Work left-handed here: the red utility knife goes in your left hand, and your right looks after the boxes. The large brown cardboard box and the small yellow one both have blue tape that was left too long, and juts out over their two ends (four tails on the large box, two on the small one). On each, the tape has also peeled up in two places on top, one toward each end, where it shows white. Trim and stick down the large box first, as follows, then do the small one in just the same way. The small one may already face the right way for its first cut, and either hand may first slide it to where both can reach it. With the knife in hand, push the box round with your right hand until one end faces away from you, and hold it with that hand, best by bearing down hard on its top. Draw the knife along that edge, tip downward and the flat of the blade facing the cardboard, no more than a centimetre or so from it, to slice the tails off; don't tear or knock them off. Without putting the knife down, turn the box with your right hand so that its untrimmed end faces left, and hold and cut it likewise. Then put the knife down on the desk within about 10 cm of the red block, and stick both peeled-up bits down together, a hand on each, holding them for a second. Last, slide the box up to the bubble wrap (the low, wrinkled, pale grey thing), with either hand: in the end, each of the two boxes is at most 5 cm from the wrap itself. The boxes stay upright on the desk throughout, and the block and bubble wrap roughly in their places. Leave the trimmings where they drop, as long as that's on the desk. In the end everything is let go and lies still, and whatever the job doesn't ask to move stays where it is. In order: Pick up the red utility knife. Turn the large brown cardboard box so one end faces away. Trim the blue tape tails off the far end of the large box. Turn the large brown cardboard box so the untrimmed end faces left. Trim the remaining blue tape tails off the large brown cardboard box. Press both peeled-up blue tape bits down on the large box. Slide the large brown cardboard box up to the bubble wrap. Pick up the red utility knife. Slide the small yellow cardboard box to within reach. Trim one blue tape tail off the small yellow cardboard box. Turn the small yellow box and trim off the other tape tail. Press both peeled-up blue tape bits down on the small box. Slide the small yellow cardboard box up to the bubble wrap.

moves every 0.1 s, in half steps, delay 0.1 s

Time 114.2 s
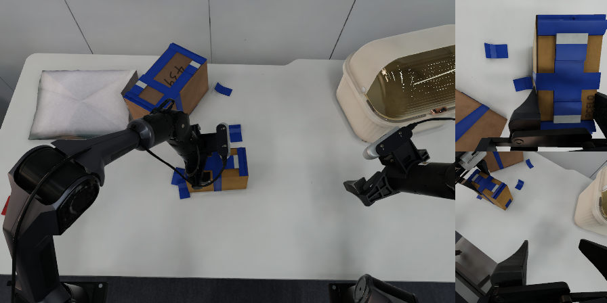C564 R572657313471586541582500557099 L483692330529596498507496400073

L346498509
L347498515506500499500
L346494522507500498500
L346494528507500498500
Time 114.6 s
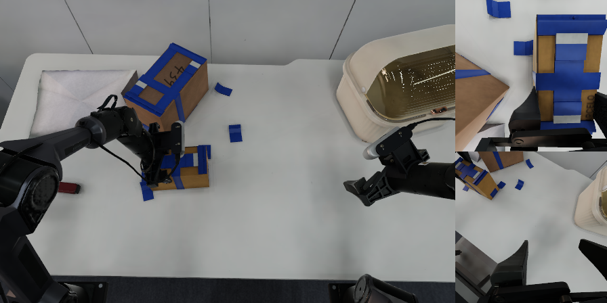C564 R572657313471586541582500557099 L458692332530596500508497400073

L348494532
L351492534503500500500
L365492543
L375492546503502500500
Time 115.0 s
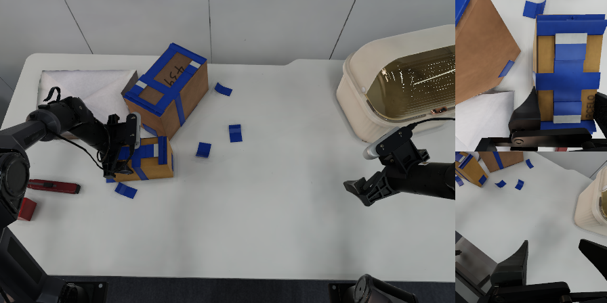C564 R572657313471586541582500557099 L433692338530595502510500400073

L395494544
L412494539
L440494526498502499509
L462492515
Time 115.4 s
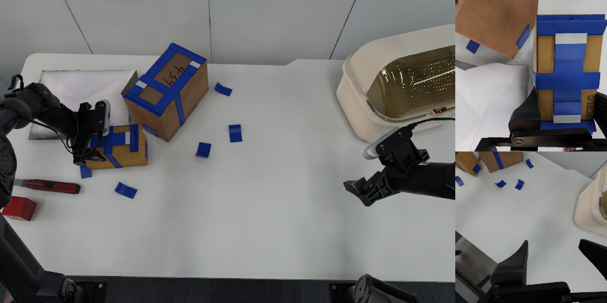C564 R572657313471586541582500557099 L415692346530595504510501400073

L485492503498502496517
L498490496497502495517
L502492494498502496517
L502494494498500496510
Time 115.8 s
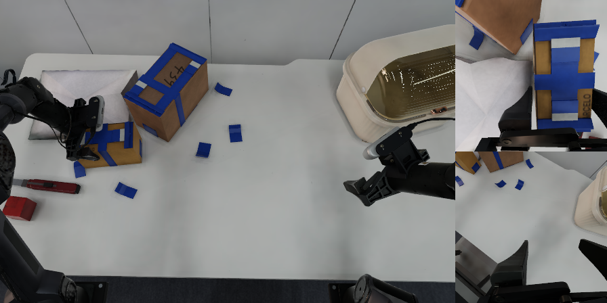C564 R572657313471586541582500557099 L413691348531595502508500400092

L501472496
L501450496
L501416486500490497500
L502392478501480496500
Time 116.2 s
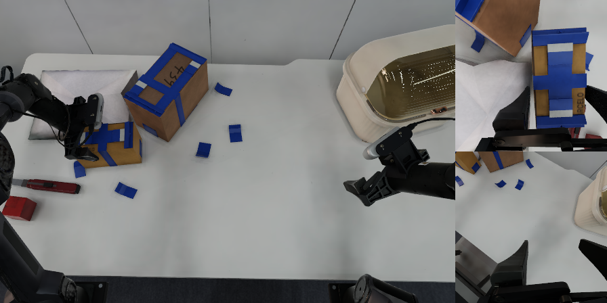C564 R572657313471586541582500557099 L414687347532595502508499400098

L503388458501458493500
L504394441502440491500
L508404424504424485500
L511412419505416481500
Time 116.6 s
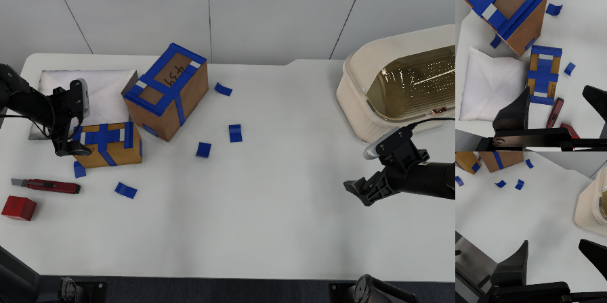C564 R572657313471586541582500557099 L414668341532594511530500405098

L512416425511414480500
L510418431516414480500
L507436447517430483500
L506454461514446486500
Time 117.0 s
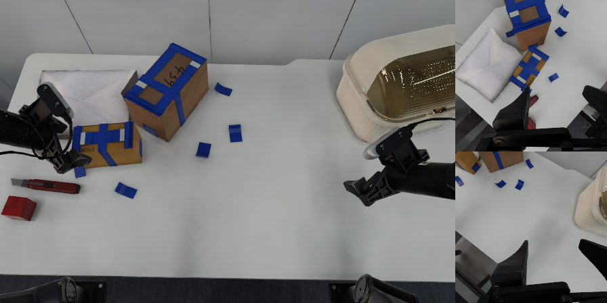C564 R572657313471586541582500557099 L416654327531590529569500428098

L501476483510468490500
L498490493505482494500
L496496502503492497500
L496498502504494498500
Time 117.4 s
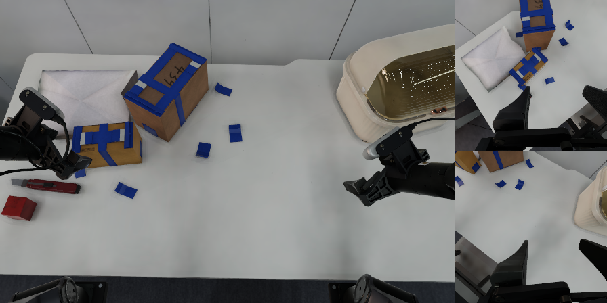C564 R572657313471586541582500557099 L417649324529588538580499440098

L496498502504496498500
hold
hold
hold
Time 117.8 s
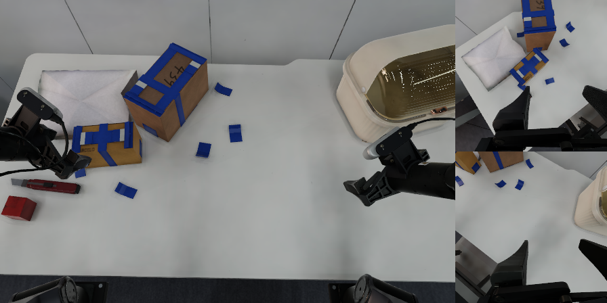C564 R572657313471586541582500557099 L417649324529587539581499441098

hold
hold
hold
hold
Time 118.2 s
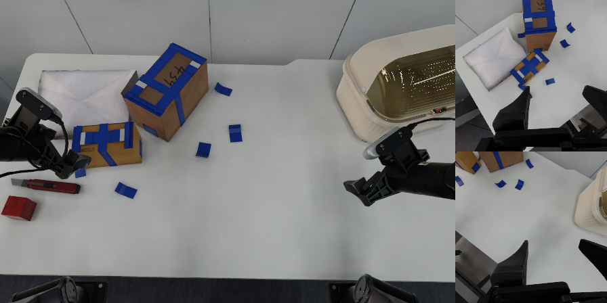C564 R572657313471586541582500557099 L417649324529587540581499442098

hold
hold
hold
hold
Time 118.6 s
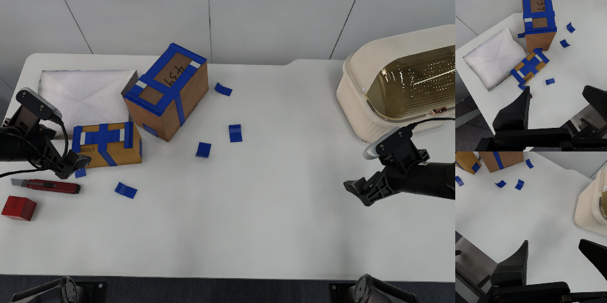C564 R572657313471586541582500557099 L417649324529587540581499442098

hold
hold
hold
hold
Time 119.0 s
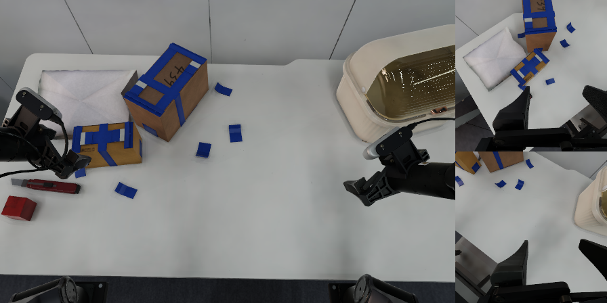C564 R572657313471586541582500557099 L417649324529587540581499442098

hold
hold
hold
hold
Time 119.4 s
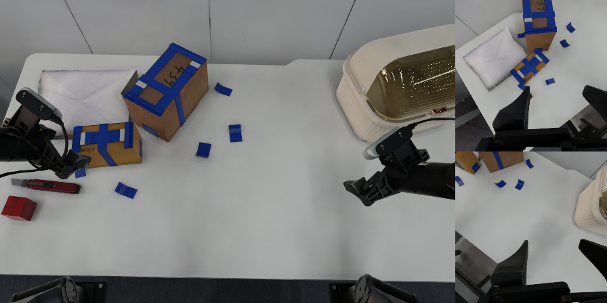C564 R572657313471586541582500557099 L417649324529587540581499442098

done
